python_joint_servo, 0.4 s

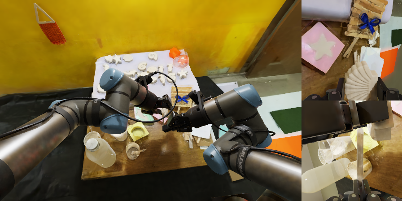R joints -62 -89 -145 -6 134 52, 335 -51 164, 0 77 -64, -21 -63 -75, 8. L joints -97 -99 -123 -44 51 -8, 430 -69 133, 0 -64 -77, 0 -77 64, 48. Camera 128 33 732, 52 -6 -85, -11 -99 0
right.servo_j([-1.077, -1.558, -2.526, -0.113, 2.342, 0.901])
right.gripper.move(0.008)
left.servo_j([-1.695, -1.725, -2.153, -0.771, 0.889, -0.138])
left.gripper.move(0.048)

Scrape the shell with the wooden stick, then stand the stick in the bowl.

right.servo_j([-1.085, -1.566, -2.531, -0.108, 2.346, 0.891])
left.servo_j([-1.696, -1.725, -2.152, -0.771, 0.890, -0.139])
left.gripper.move(0.008)
